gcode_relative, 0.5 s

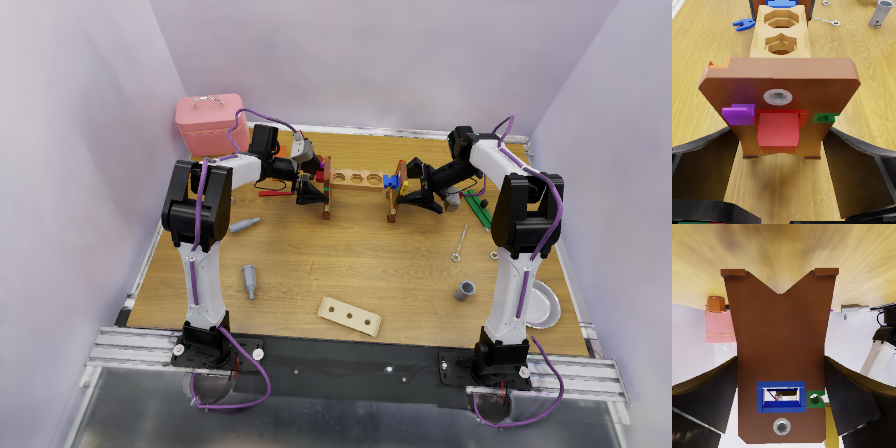R 426 -116 110, -2 70 -72, -100 -2 0, 82. L 422 86 114, 1 -98 -18, -100 -1 0, 82. Camera -171 36 843, 54 2 -84, 6 -100 2

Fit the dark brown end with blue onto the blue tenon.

T1 G91 G1 X0.3 Y-0.4 Z0.1 A-0.1 B0.0 C0.1 S41.0
T2 G91 G1 X0.0 Y0.0 Z0.0 A0.0 B0.0 C0.0 S40.6
